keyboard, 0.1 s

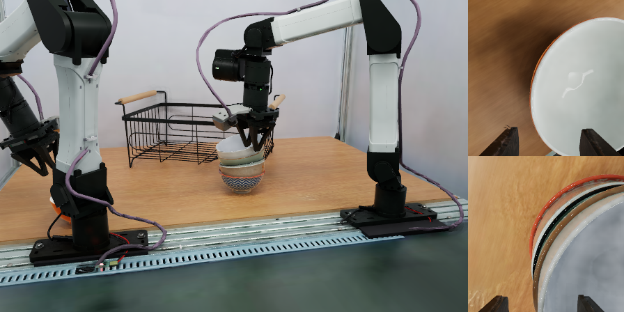R 44 236 967, -5 100 8, -57 -9 82, 36. L -382 259 842, 35 93 14, 92 -31 -24, 33. Camera 371, 0 26 96, 100 0 0

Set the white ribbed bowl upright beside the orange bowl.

R> x1
